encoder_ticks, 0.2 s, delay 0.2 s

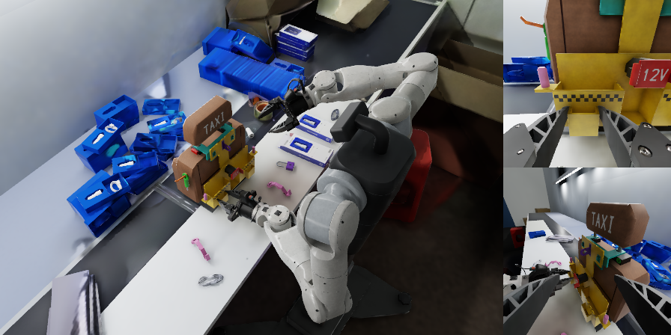R joints -19 3 3 -125 72 3 25, 385 -140 282, 48 81 -33, 86 -51 1, 82. L joints 107 -75 -58 -105 -8 2 32, 425 83 65, 98 -5 -20, -5 -100 0, 42. Camera -124 705 1227, 36 -53 -77, -83 -56 0
1833,2082,2088,630,2862,2079,2337,82,3267,1190,1386,851,1958,2074,2411,42

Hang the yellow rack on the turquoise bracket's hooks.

1833,2082,2088,630,2862,2079,2337,82,3264,1188,1386,861,1958,2067,2409,0
